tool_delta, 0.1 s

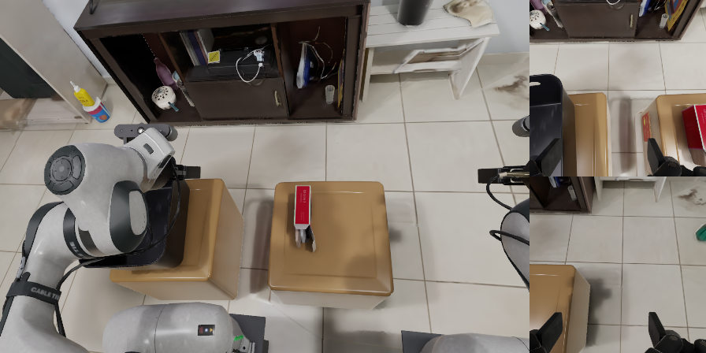R 384 634 315, 4 88 47, 100 0 -8, 89. L -323 636 394, 5 87 49, 99 1 -12, 89. Camera 1030, -15 86 49, 99 17 0

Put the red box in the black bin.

L498508506500498500487
